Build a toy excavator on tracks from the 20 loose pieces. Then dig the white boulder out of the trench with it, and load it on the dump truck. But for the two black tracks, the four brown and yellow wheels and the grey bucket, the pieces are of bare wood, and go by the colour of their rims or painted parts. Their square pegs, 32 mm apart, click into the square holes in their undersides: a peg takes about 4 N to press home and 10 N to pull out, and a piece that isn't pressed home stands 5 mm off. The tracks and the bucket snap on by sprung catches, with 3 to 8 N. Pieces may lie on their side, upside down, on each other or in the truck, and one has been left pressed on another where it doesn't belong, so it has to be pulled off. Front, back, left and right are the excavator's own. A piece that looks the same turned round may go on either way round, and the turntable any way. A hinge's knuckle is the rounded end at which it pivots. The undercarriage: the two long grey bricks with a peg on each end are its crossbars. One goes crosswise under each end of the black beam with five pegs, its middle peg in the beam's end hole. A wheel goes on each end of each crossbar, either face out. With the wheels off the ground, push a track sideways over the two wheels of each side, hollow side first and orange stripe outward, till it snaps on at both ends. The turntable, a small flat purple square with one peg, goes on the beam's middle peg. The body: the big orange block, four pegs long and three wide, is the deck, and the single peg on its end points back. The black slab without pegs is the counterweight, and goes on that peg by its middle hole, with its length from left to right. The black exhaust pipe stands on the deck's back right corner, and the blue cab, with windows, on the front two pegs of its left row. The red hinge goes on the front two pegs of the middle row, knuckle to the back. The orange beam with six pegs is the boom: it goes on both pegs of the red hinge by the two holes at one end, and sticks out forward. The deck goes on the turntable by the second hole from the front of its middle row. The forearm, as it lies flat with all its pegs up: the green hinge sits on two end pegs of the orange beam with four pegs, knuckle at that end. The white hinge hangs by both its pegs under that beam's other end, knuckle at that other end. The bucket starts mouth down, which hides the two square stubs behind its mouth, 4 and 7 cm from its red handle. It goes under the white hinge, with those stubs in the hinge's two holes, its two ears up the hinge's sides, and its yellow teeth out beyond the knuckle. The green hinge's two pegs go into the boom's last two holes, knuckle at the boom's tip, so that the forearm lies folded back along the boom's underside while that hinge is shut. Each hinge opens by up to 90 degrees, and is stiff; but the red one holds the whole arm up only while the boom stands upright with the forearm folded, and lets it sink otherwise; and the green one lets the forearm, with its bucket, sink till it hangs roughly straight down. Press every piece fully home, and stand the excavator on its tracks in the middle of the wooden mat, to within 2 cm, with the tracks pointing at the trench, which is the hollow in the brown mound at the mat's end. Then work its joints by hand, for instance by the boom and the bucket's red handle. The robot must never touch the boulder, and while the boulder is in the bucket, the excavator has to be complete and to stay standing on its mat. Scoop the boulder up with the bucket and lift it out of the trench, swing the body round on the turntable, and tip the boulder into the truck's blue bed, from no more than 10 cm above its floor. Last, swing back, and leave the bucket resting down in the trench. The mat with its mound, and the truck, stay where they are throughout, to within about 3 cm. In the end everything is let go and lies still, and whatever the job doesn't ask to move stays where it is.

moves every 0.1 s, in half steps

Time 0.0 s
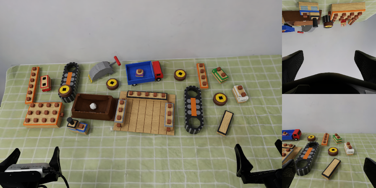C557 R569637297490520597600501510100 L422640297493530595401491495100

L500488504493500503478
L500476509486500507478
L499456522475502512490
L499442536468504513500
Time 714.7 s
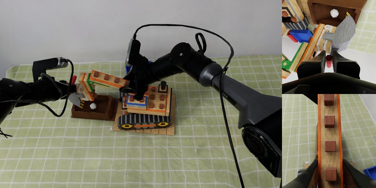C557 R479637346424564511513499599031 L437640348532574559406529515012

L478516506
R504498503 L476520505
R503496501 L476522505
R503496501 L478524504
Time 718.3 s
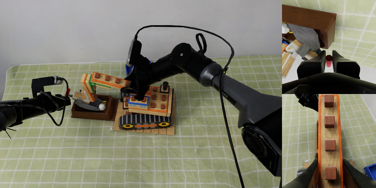C557 R480638347424565510514500599031 L424662351528574562404526513012

R507480497 L528488489495502494500
R505478497 L531484490496504495500
R505476497 L532482492496504495500
R505474497 L530478493496506495500
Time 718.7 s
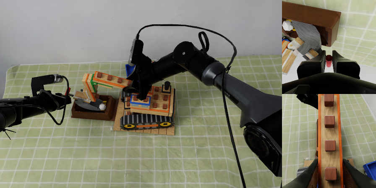C557 R482638347425565510513500599031 L425659350528574561404527511012

R503472496 L530476493496506497500
R503472496 L530474493498506496500
R503470496503500505500 L529472495498506496500
R503468496504500505500 L529472495498506496500
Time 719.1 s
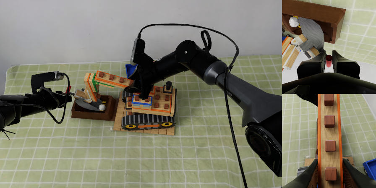C557 R483638346425566509513501599031 L427656349528574561404527511012

R503466496504500505500 L529472495498506496500
R498466496504500505500 L524480495498506496500
R498466496505500506500 L522482496498506496500
R498466496503500507500 L522482496498506496500
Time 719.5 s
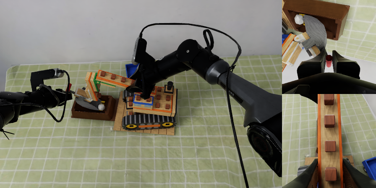C557 R484637346426566509513501599031 L429653349528574561404527511012

R498466496505500506500 L522482496498504496500
R498466496505500506500 L522482496496504497500
R498464496505500506500 L522482496496506497500
R496464497503500507500 L521484497496506497500
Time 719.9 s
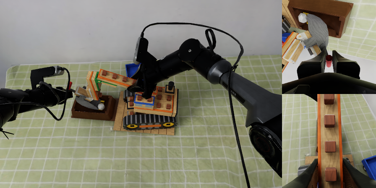C557 R485636346426566509513501599031 L430650349529574561405528512012

R496466497505500506500 L520488495
R494466496505500506500 L518492496
R492466497505500506500 L516496497
R492468497505500506500 L514498498
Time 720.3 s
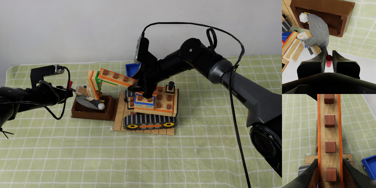C557 R486636346426566509513501599031 L431649349529574560405528512012

R492468497505500506500 L514498498
R492470497505500506500 L512498497
R493474499504500505500 L508500498
R494476501 L505500497
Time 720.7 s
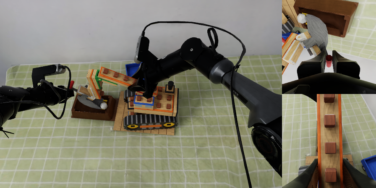C557 R486635346425566509513501599031 L432648349531574559405530513012

R495480503
R495482503
R495484504
R496486502
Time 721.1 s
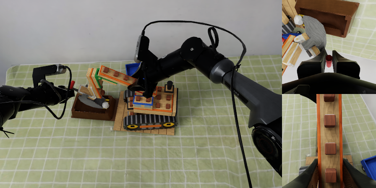C557 R486634346425565510513500599031 L433648349532574559405529514012

R497488504
R497492504
R499494503
hold
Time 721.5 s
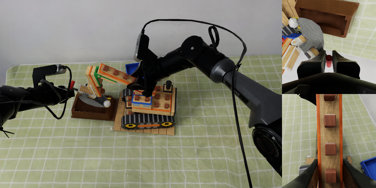C557 R485633346424565510513500599031 L433648349532574559405529514012

hold
hold
hold
hold
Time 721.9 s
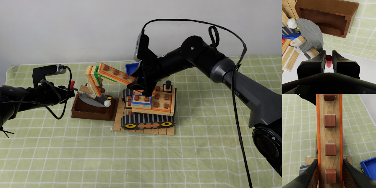C557 R485633346424565510513500599031 L433648349532574559405529514012

hold
hold
hold
hold
hold
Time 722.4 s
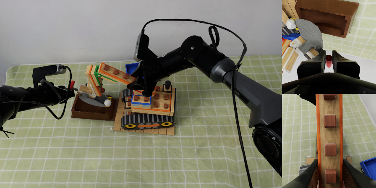C557 R485633346424565510513500599031 L433648349532574559405529514012

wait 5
R500502500
R502502499 L501502502
L501506502
L501508502
R502502499 L500514500
R504500498 L502518499
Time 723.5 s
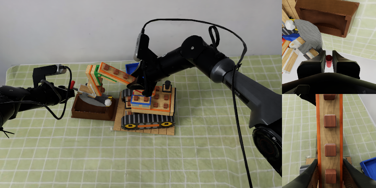C557 R485633346424565510513500599031 L433648349532574559405529514012

R504500498 L503524501
L503528501
R503500496 L503526501
R503498496 L503522501
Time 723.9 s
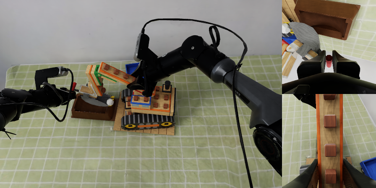C557 R485632346424565510513500599031 L434650348532574559406530515012

R507496497 L504512500
R507494497 L507502501
R507496497 L504502500
R509496496 L504498500
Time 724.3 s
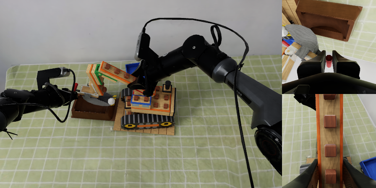C557 R486631345424564510513500599031 L435651348533574558406530515012

R510496498 L504492500
R510496498 L505490502
R510496498 L504488503
R508496498 L504486505
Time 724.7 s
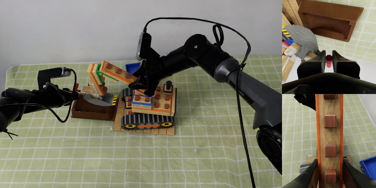C557 R487631345424564510513500599031 L436650348532575558406530514012

R509498500 L504488505
R509498500 L504488505
R506500499 L503490505
R504500500 L500492504
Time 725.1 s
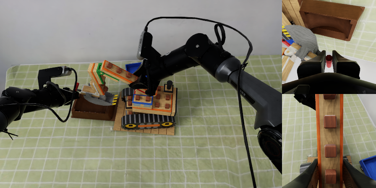C557 R487630345424564510513500599031 L436650348532575558406529514012

R504500500 L500492504
R504502500 L500494504
L500494504
L500494504
L500496504
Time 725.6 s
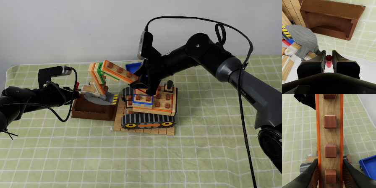C557 R488630345424564510513500599031 L437649348532575558406530514012

L499496503
hold
hold
hold
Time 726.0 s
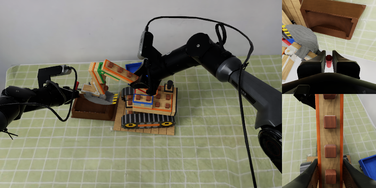C557 R488630345424564510513500599031 L437649348532575558406530514012

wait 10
R496500500 L496502502
R494500501 L494502501
R489500501 L489502501
R486500502 L487504501
R482502504498500496500 L484510503500500496500
R480506505499500494500 L484516503499500494500
R485508505 L489516501499500494500
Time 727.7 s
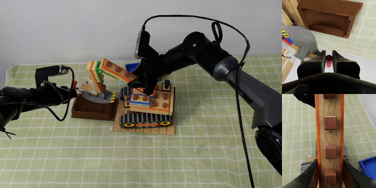C557 R486630346425566510513499599031 L435649349533573560406530515012

R486512504 L493520499497500493500
R486514502497498495500 L492524497496498491500
R486514502497498495500 L494528496494498492500
R486514502497498495500 L495528494494500492500
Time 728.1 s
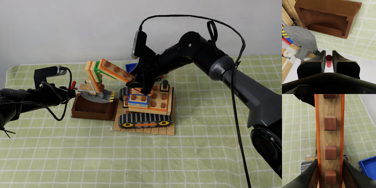C557 R485631346427568510513499599031 L433650349534572560406532515012

R487514501499498494500 L497528493496500491500
R489512501 L497522493495500494500
R491510500 L499518494496500495500
R493508499 L501516493496500495500
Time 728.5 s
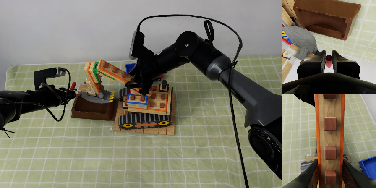C557 R484631346428569510513499599031 L433651349535572560407533515012

R493508499 L501514493496500495500
R493508499 L501514493496500495500
R493508499 L501514493496500495500
R496508500 L500512496
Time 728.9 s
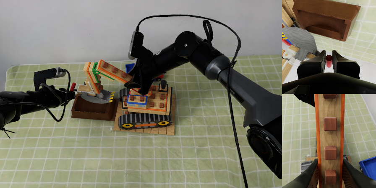C557 R484631346428569510513499599031 L433652349535572560407534514012

R497508499 L501508497
R497506499 L501504497
R498506501
R498506501
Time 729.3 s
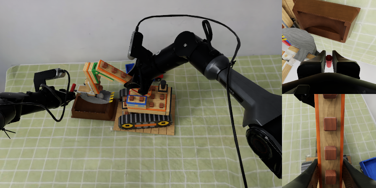C557 R483632346428569509512499599031 L432653349536572559407534514012

R500504500
R500504500
R500504500 L502502499500500500515
R500504500 L502502499500500500515
